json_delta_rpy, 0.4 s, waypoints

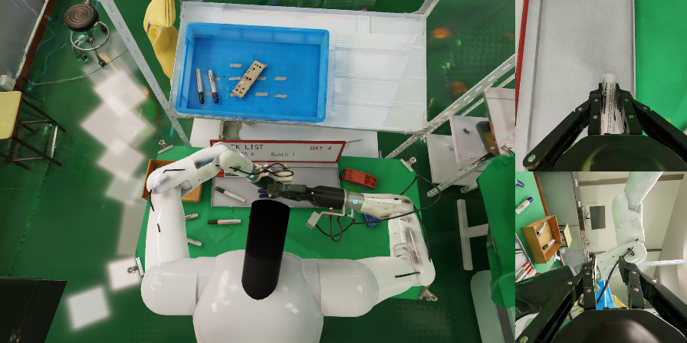R 290 -42 336, 13 99 0, 3 -1 100, 34. L 359 -114 57, -6 -54 -84, -100 -4 9, 18. Camera 32 10 1247, 33 -1 -94, 1 -100 1

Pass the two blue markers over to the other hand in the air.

{"right": {"position": {"x": 55.4, "y": 21.7, "z": -10.2}, "rotation": {"roll": -0.6, "pitch": -1.6, "yaw": -2.2}, "grip": 0.34}, "left": {"position": {"x": 10.6, "y": 49.6, "z": 63.7}, "rotation": {"roll": -3.3, "pitch": 22.4, "yaw": 22.2}, "grip": 0.04}}
